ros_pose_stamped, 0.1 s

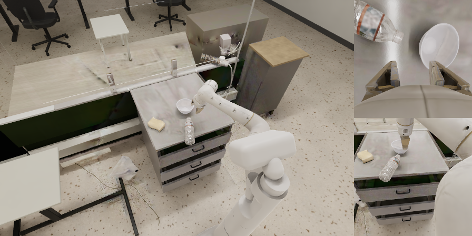R 692 13 115, 38 11 -92, 91 14 39, 56. Camera -174 435 1138, 62 -21 -76, -32 -95 0
pose: {position: {x: 0.6924, y: 0.0128, z: 0.1153}, orientation: {x: 0.634, y: 0.747, z: 0.165, w: 0.111}}
gripper: {position: 0.0564}

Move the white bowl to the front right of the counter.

pose: {position: {x: 0.6996, y: 0.0167, z: 0.1124}, orientation: {x: 0.627, y: 0.754, z: 0.157, w: 0.113}}
gripper: {position: 0.0569}
